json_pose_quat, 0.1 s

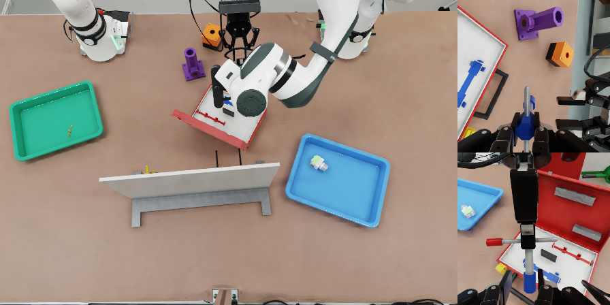R 213 62 216, 71 4 -70, 6 -100 0, 36. L 277 65 205, -71 -4 -70, -70 -6 71, 21. Camera 850 35 1043, -33 -1 -94, 0 100 -1
{"right": {"position": [0.213, 0.062, 0.216], "rotation": [0.011, -0.923, -0.030, -0.384], "gripper": 0.036}, "left": {"position": [0.277, 0.065, 0.205], "rotation": [0.278, 0.677, -0.627, -0.267], "gripper": 0.021}}

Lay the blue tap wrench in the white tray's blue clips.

{"right": {"position": [0.218, 0.062, 0.213], "rotation": [0.010, -0.924, -0.030, -0.382]}, "left": {"gripper": 0.000}}
